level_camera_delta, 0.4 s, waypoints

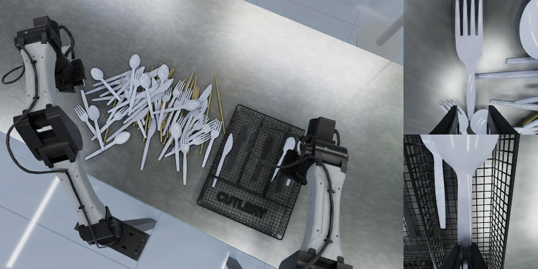R 253 914 104, -2 100 -2, 91 0 -42, 8. L -379 942 367, 3 99 -11, 95 0 33, 25. Camera 1002, 0 97 23, 100 0 0

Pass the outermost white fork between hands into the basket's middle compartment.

R506508502501496500492 L500500500500500500499
